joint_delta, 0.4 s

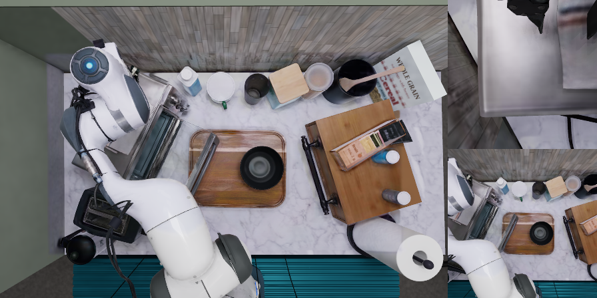R joints 16 44 14 -58 -6 113 -35, 725 357 225, 11 19 -98, -88 48 0, 36. Camera 516 53 1063, 3 0 -100, 0 -100 0

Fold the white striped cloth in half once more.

R499489497478502505501499
